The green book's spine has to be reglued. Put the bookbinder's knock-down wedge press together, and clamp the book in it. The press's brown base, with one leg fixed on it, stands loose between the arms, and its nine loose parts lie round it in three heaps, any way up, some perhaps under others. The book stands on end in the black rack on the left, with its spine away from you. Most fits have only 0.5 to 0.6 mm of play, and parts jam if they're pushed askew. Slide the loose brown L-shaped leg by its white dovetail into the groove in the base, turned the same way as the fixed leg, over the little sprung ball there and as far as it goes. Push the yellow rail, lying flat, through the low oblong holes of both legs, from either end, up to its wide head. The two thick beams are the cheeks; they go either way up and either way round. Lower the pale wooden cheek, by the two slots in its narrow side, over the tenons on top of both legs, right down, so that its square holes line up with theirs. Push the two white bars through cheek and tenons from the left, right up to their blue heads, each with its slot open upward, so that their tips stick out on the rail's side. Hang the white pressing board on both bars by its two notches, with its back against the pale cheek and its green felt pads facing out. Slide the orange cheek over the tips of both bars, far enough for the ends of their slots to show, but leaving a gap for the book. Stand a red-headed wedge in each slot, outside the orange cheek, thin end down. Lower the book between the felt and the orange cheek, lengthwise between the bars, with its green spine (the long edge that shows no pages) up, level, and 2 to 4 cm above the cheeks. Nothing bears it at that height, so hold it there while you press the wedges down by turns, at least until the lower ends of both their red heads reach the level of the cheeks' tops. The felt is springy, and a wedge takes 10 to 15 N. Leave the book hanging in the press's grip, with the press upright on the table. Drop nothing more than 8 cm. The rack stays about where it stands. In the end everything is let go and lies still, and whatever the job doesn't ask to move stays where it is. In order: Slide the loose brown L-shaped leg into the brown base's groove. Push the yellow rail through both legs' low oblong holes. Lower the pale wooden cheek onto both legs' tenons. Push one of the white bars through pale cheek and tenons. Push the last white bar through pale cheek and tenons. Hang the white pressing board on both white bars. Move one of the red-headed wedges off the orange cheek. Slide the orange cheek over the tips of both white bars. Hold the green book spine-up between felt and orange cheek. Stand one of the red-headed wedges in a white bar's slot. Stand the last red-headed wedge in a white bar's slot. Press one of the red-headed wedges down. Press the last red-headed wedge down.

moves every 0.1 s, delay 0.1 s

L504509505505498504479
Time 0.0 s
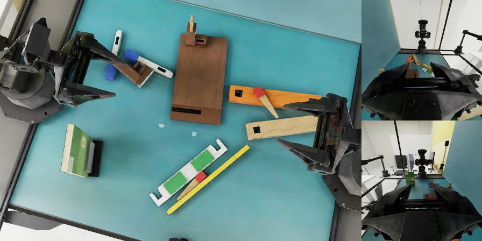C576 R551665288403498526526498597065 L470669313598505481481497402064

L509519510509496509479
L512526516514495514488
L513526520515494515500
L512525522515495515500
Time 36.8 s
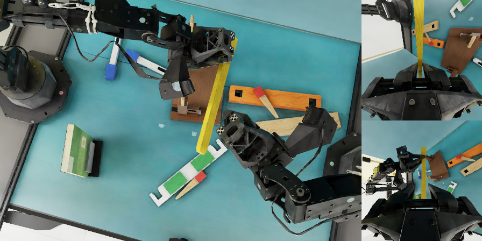C576 R525658290470558575566570473038 L528675326573568497432573508011

R492503490
R495499493500501501500
R496497497
R495498499
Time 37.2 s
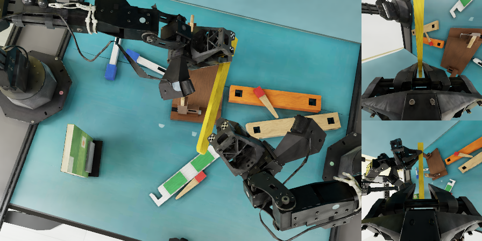C576 R523662288472560575567568470038 L528675326573568497432573508011

R494498500501500501500
R494498501
R494497502
R495495502
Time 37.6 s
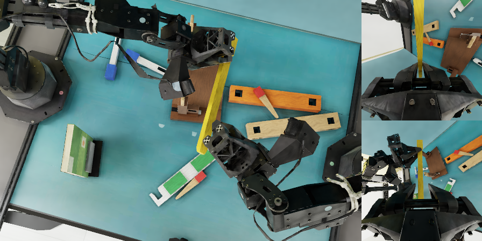C576 R521664287473561574568567470038 L528675326573568497432573508011

R497494503
R499492503
R500491504
R500491503
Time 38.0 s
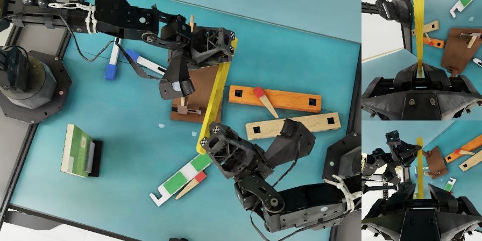C576 R520665287472561574568567470038 L528675326573568497432573508011

R500490503
R500492503
R501494502
R501496502
R501497501
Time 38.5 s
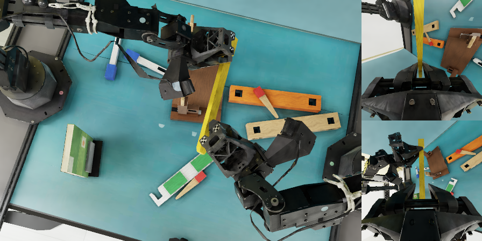C576 R520664287472560575567568470038 L528675326573568497432573508011

R501498501
hold
hold
hold
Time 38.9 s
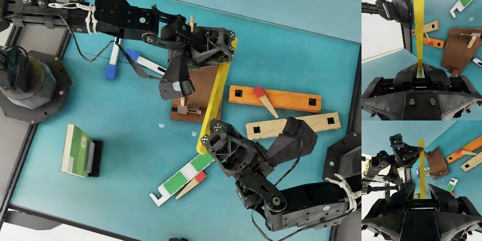C576 R520663288471560575566569470038 L528675326573568497432573508011

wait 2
R498505507
R496511512
R495515517
R496519516499500499500
R497517511
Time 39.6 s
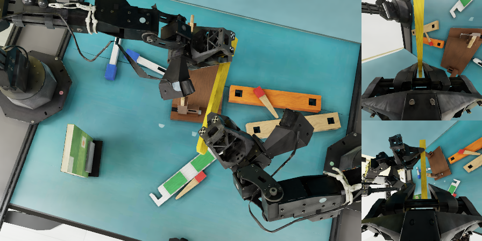C576 R519664291471560575565570470038 L528675326573568497432573508011

R498516509
R497516507
R497517506
R498514504
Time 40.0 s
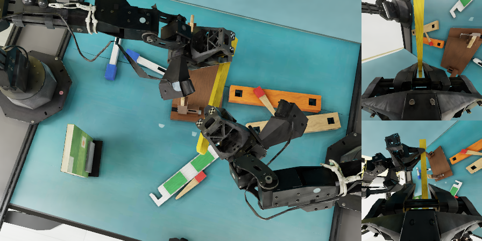C576 R518667295470560574565570470038 L528675326573568497432573508011

R499513504
R499514504
R499515506
R498514506
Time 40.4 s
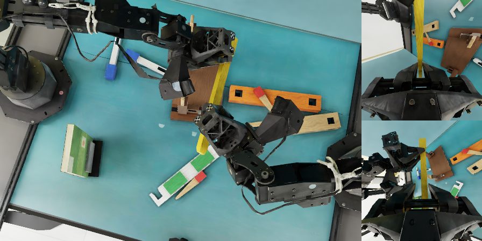C576 R517668297470560574565570470038 L528675326573568497432573508011

R499512504
R500511502
R500510500
R500510500
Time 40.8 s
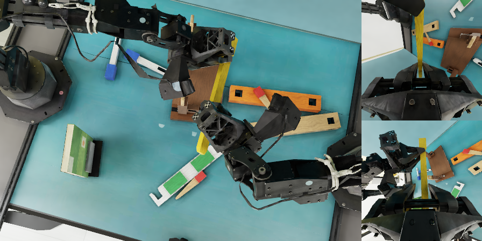C576 R516669298470560574565570469038 L528675326573568497432573508011

R501510500
R501509499
R501506500
R500504500
R500503500
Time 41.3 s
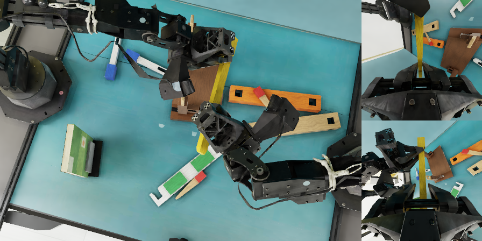C576 R516671298471561574566569469038 L528675326573568497432573508011

hold
hold
hold
hold
R500499500500499500462
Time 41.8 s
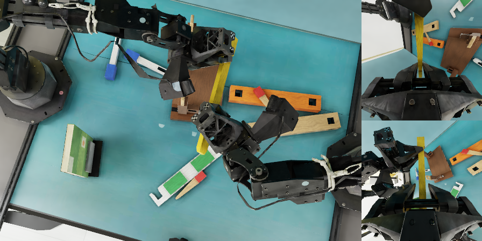C576 R516672298471561574566569469038 L528675326573568497432573508011

R500499500500500500462
R500499500500500500476
R500499500500500500482
R500500500500500500482
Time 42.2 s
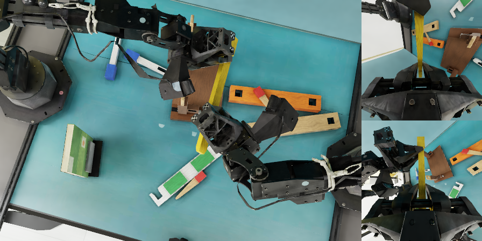C576 R516672298471561574566569469019 L528675326573568497432573508011

R501500500500500500482
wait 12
L500500499500500500514
L500499500500500499514
L500498499500500499511
hold
hold
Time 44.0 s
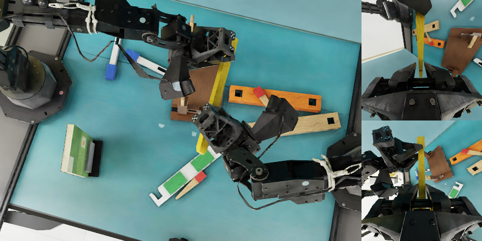C576 R516672298471561574566568469019 L528675326574568497433574509024

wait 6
R509500498501499499490 L492493499
R519501495 L485488500
R522511485499498495490 L478480501
R519521475498496491490 L473477503
